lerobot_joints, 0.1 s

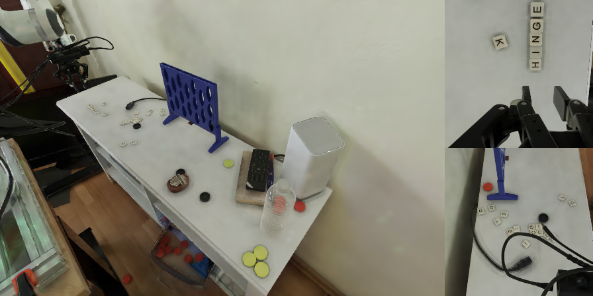R joints 37 50 17 -100 -28 145 -17, 380 521 93, 1 1 -100, -100 0 -1, 30. Camera 186 -575 569, 50 52 -69, 70 -71 -3
{"j1.pos": 36.9, "j2.pos": 50.2, "j3.pos": 17.3, "j4.pos": -100.0, "j5.pos": -27.6, "j6.pos": 145.2, "j7.pos": -17.2, "grip.pos": 34}

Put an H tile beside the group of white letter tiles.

{"j1.pos": 36.4, "j2.pos": 50.2, "j3.pos": 18.0, "j4.pos": -99.7, "j5.pos": -27.2, "j6.pos": 143.8, "j7.pos": -17.6, "grip.pos": 34}
